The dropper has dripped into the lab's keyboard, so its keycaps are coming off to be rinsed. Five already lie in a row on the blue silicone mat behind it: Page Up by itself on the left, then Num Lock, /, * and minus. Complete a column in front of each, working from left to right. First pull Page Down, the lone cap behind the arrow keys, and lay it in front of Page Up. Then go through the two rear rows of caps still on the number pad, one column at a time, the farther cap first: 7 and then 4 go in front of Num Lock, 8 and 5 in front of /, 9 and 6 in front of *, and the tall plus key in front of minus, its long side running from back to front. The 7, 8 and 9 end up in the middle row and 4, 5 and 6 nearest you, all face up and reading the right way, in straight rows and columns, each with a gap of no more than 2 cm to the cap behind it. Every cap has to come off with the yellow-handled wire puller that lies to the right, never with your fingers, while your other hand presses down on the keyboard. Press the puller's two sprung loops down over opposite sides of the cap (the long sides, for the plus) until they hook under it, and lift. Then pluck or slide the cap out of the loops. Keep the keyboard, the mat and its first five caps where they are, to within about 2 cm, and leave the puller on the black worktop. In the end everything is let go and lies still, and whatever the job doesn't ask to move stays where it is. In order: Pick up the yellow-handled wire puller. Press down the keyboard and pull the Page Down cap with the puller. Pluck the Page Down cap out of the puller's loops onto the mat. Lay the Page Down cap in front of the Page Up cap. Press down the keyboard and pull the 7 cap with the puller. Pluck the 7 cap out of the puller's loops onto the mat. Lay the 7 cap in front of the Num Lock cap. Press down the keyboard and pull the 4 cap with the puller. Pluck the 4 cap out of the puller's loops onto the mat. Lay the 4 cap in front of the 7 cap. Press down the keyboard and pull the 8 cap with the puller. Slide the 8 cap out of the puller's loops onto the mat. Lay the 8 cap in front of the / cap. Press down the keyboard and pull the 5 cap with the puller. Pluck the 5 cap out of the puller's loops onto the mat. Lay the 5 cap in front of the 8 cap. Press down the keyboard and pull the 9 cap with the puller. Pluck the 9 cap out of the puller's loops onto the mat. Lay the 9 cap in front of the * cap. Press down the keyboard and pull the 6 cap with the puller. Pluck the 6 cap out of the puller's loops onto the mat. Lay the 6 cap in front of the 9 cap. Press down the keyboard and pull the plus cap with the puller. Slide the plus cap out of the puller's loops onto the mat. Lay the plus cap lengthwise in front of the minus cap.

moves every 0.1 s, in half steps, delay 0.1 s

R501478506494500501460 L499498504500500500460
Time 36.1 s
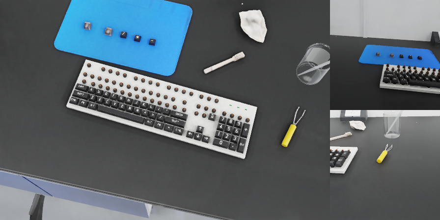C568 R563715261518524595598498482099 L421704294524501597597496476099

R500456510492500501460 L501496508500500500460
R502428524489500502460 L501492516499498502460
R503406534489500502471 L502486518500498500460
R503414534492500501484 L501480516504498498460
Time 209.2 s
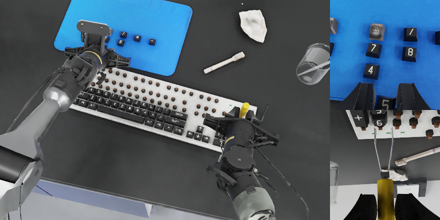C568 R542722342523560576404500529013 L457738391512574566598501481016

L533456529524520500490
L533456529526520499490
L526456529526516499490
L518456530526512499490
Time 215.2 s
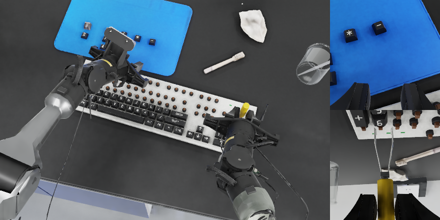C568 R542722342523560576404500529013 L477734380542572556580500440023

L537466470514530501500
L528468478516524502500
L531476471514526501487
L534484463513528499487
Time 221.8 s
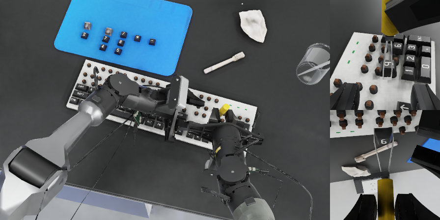C568 R529719341501555583401486511013 L520732343587548492487506401040

R500486497 L503488500
R500486497 L501492498
R500486500 L501492498
R498486499 L501492498
R498486499 L501492498
R500486500 L501492498
R500486500 L501492498
R498486499 L501494498
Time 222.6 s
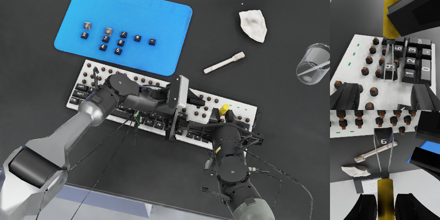C568 R529719340501555583401486511013 L520731343588547492488506401040

R498486499 L501494498
R500486500 L500494500
R500486500 L498496499
R500486500 L498496499
R500486500 L500496500
R498486499 L500496500
R498486499 L498496499
R500486500 L498496499
R500486500 L500496500
R500486500 L500496500
R500486500 L498496499
R500486500 L510504497
R498486499 L522514494501502498500
R500488500 L530516492
R501492498 L534518497
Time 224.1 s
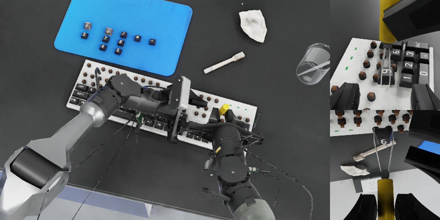C568 R529718340501555584402486510013 L522731342588546491487506401040

R501494498 L533514502
R501496498 L530508507
R500496500 L520506507
L509506509
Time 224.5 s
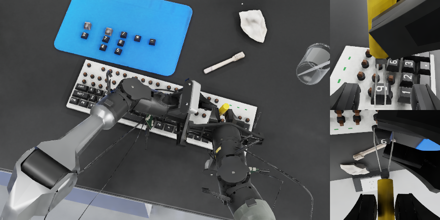C568 R528717340501554584402486510013 L527733341589545490485507401040

L501506508502496501460
L499506509502496501460
L499506509502496501476
L498506506502498501485
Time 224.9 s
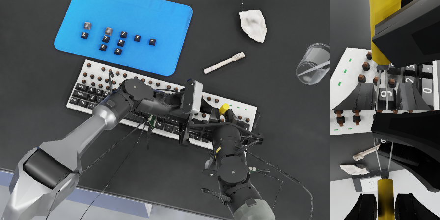C568 R528718340501554584402485510013 L528733341589545490486507401016

R503496500 L498506506500498503485
L498506506499496502485
R502474497 L498506506
R502450494500498503490 L498510506
R501424496503496502490 L497512508
R498402499508494506490 L493516513
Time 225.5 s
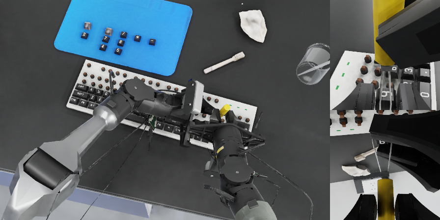C568 R529716339501556583402485511013 L529732340589544490486506401016

R499388502513494507490 L491524516501496506490
R499386502514494508490 L489528515501496506490
R499436502506496505490 L468514514
R495472504503496502490 L447500516
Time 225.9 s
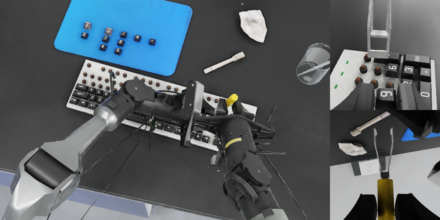C568 R530700339499553585402483510013 L529734340589544490486505401016

R493490507502496504490 L425494522501494506490
R489492509505494504490 L412488533499490504490
R487490511506494505490 L411488534498488506490
R487490511506494505490 L409496533497486508490
